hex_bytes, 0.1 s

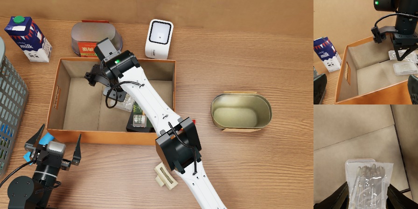R -134 845 373, -22 97 13, 32 -5 95, 41. L -261 734 195, 19 10 98, 94 28 -21, 94. Camera 923, 0 93 36, 100 0 0

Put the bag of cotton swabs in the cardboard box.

7EE7FC8288097F38099FA800800800800800800000
